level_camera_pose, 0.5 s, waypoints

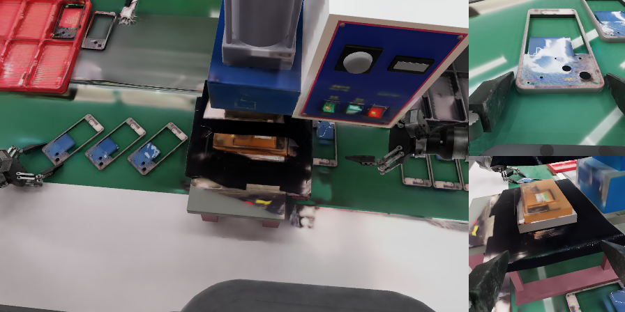R 252 675 351, -90 38 23, 25 0 97, 87. L -503 873 407, 68 37 64, 69 0 -73, 85. Camera 878, 0 91 42, 100 0 0
R563669338410538523525500597087 L374718352568537564569500427085

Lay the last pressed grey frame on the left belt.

R563669338410538523525500597088 L373710350568537564568500427088
